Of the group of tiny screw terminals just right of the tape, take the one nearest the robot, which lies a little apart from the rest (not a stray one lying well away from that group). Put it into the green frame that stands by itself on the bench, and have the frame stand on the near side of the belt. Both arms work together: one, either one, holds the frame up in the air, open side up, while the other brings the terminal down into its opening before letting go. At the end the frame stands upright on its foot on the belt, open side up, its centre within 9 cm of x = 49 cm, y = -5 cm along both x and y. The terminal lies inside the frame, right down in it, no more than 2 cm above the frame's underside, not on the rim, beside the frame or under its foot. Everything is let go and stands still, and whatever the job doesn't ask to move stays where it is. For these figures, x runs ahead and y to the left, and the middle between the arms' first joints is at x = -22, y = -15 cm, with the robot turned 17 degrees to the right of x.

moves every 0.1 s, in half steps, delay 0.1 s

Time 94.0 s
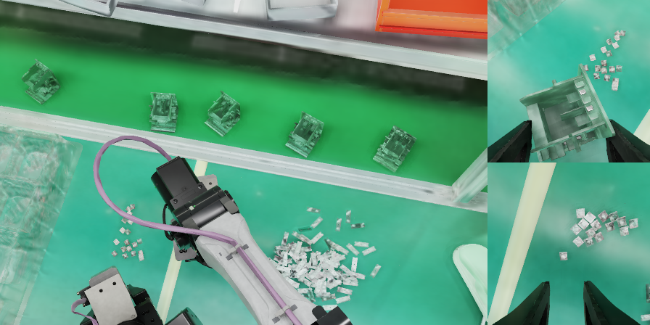C565 R485730318497599516599501516023 L449723295462564567588502548051

R495512507 L517486506504526496500
R497516506 L517486504503528494500
R499520506 L521486504503530494500
R502520502 L521490506501524494500
R504516498 L521492508501516494500
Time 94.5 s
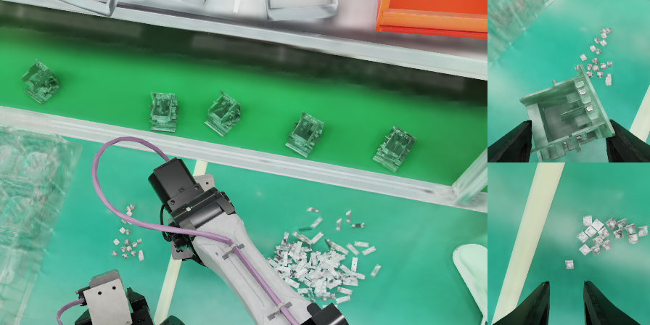C565 R483732319496598518599502516023 L449722294471563572594504535051

R504512498 L521492508501510492500
R505510495 L519492506501506492500
R505510495 L517492506501504490500
R507512495 L517492506503502490500
R505510493 L515492506503502490500
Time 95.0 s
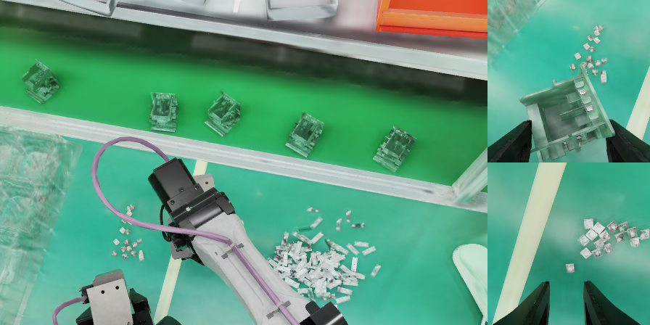C565 R483733319496598519599501516023 L450722294474563573595504530051

R503508494 L513492505503502492500
L508492503503500494500
L504494502
L502496502
L502496502
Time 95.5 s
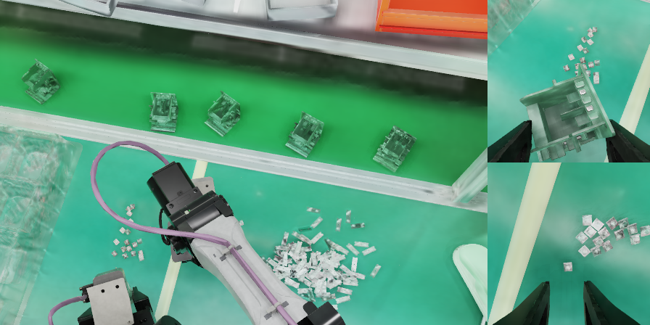C565 R484734319497598518599500515023 L452721295477563574596501529051

L502496502
L502496502
hold
hold
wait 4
R500510504
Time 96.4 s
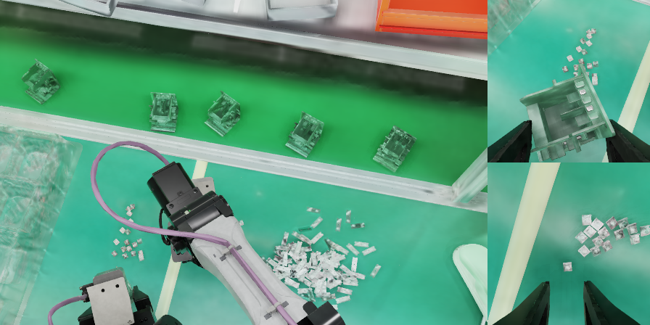C565 R484734319497598518599500515023 L452721295477563574595500530051

R501520508
R501530508
R501534508
R501528508
R499518510
R499512508
